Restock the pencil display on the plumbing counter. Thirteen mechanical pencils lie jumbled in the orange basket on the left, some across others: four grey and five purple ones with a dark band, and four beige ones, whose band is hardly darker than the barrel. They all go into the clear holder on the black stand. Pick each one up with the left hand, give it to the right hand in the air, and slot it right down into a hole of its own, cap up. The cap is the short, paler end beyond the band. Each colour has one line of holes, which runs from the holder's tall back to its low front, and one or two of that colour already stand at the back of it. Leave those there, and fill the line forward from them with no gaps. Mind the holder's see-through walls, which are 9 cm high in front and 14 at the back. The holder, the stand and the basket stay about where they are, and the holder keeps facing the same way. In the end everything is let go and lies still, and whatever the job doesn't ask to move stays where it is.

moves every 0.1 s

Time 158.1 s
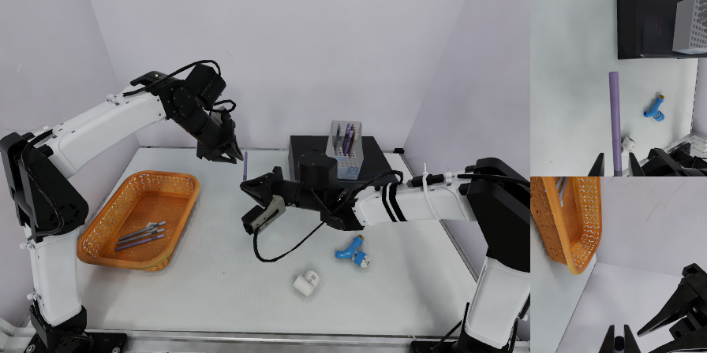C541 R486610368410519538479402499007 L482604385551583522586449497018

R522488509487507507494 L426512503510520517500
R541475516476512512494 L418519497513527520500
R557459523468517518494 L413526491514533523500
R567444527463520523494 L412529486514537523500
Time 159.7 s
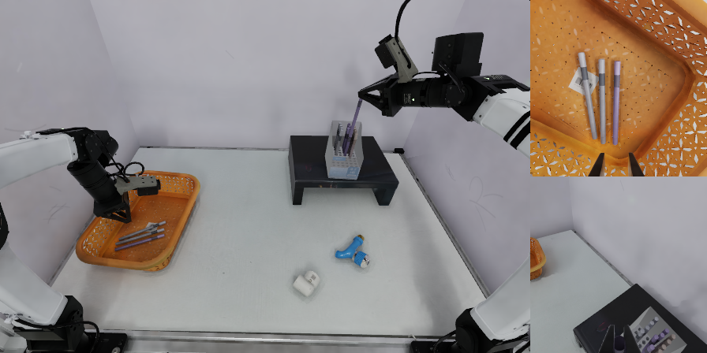C541 R558568408433534566567489573007 L410640365517598504540497409018

R518528549483499504494 L494509496502504501500
R509533535491498502494 L494503496
R504533525497497501494 L494502494
R502529513501497501494 L494503492
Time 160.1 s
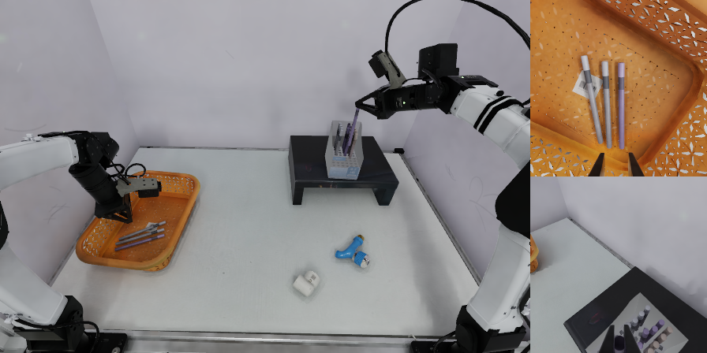C541 R561582419433542561568501573007 L410641366517598507538500407018

R502525511504497501494 L495503491
R504522511504498501494 L496502492
R506518510505499500494 L498500494
R506511509505499500494 L499500497
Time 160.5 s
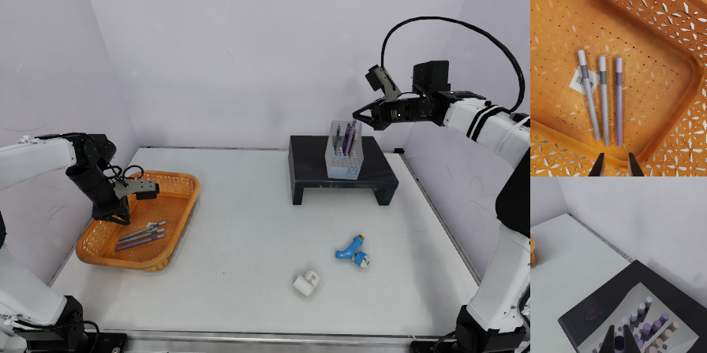C541 R562590421432542561568503574007 L409641365516598506538500407018

R505509508505498500494 L499501497
R504504506505498500494 L500501497
R503504506505498500494 L500501497
R502504504504498499494 L500500498
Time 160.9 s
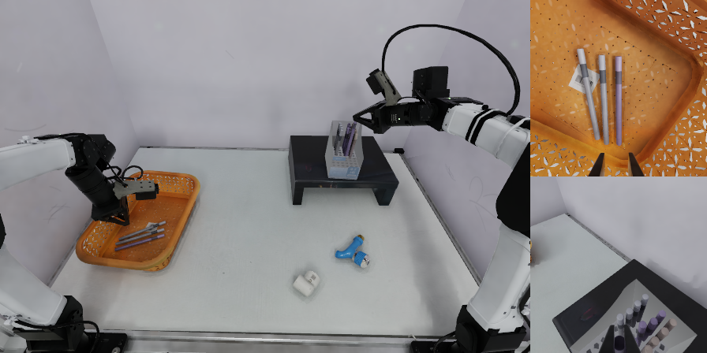C541 R563592422432540561568502574007 L409641365516598506538500408018

R502502504503498499494 L500500498
R502500504503498499494
R502500503503498499494
R502500503503498499494
R501499503503498499494
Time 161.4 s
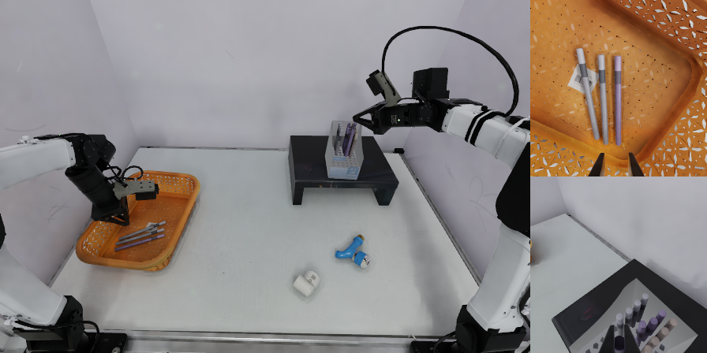C541 R563593422431540561567502574007 L409641365516598506538499408018

R501500503503499499494
R501499503
R500498502
R500498500
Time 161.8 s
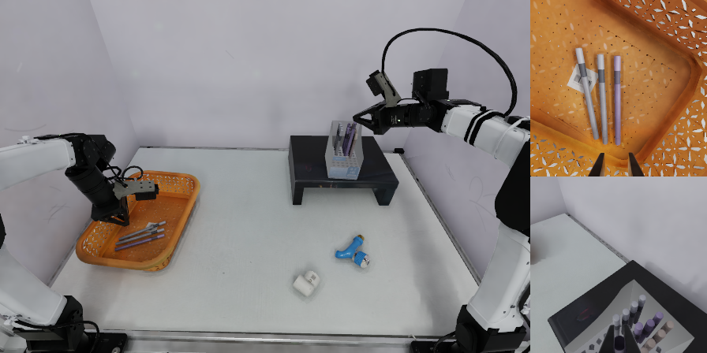C541 R564593422431539561566500575007 L409641364516598506538499408018

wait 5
R500500498
hold
hold
hold
